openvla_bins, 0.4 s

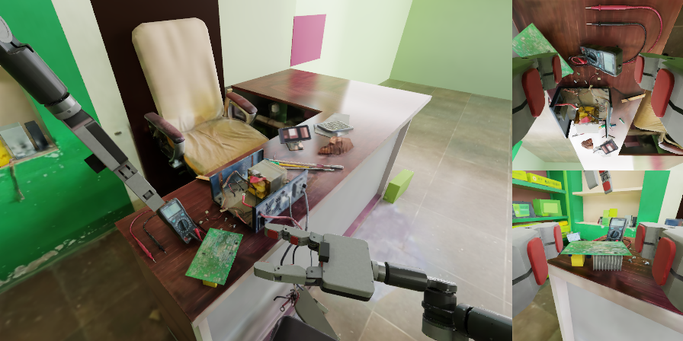R 19 203 640, -97 -14 20, 24 -55 80, 106. L -294 62 650, 22 65 73, -70 -41 58, 105. Base. Camera 651, 0 -82 -58

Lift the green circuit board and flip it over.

128 128 128 128 128 128 254 128 128 128 128 128 128 253 139 117 130
